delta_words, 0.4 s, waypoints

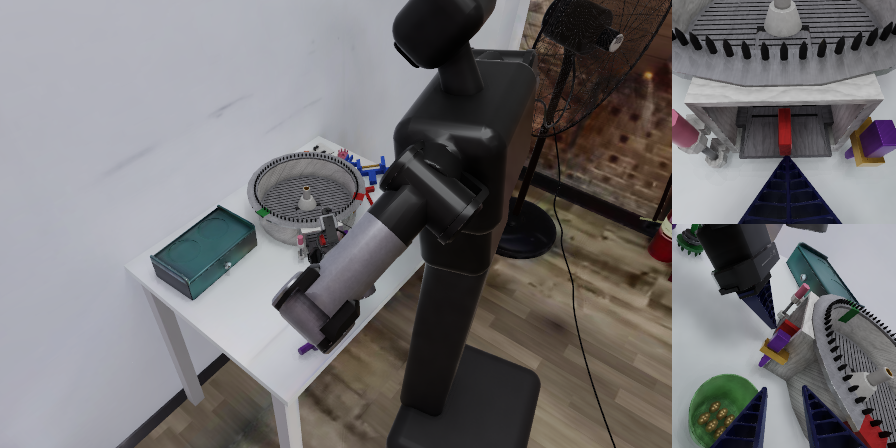R 109 946 997, -89 36 -29, -45 -57 68, 30. L -21 1004 937, -23 57 79, 96 0 28, 0. Camera 1044, 0 70 72, 100 -1 0

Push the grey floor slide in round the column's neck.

R right 0 tipaway 0 close 1 L left 3 down 1 away 10 tipaway 0
